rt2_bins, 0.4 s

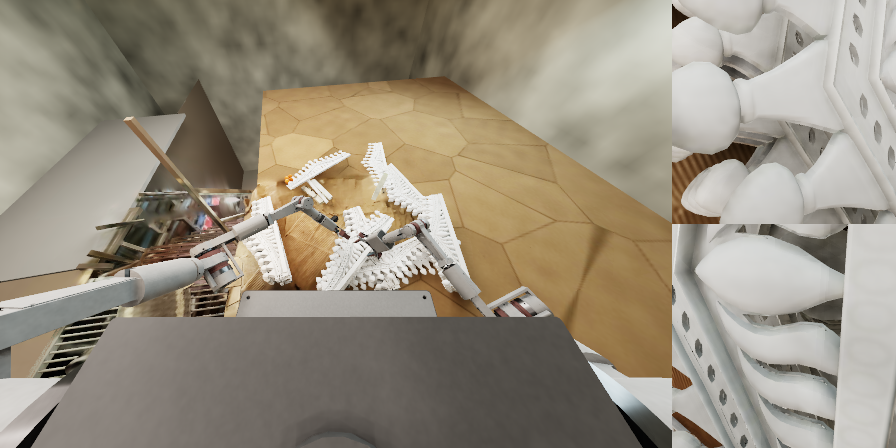R 552 -123 145, 27 39 -88, -56 -68 -47, 78. L 625 -37 150, 1 -61 -79, -69 -57 44, 78. Base. Camera 114 -1 955, 59 0 -81, 0 -100 0

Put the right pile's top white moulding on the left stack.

0 130 130 134 129 125 129 0 126 126 132 126 130 128 0 128 128 128
